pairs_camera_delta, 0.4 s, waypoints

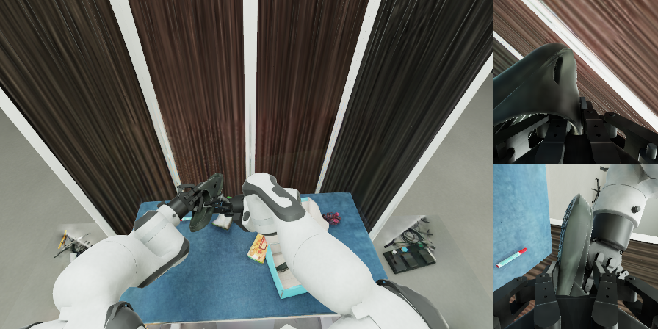R -127 157 929, -88 14 45, -45 -58 -68, 42. L -176 89 991, 58 -55 60, -54 -81 -23, 8. Camera 1154, -2 -69 -73

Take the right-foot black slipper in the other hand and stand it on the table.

R: position x=+56 y=-1 z=-16 rotation rx=+0.3 ry=-0.3 rz=-2.0 grip=+10 | L: position x=-15 y=-1 z=-1 rotation rx=+0.6 ry=+0.2 rz=-0.4 grip=-8
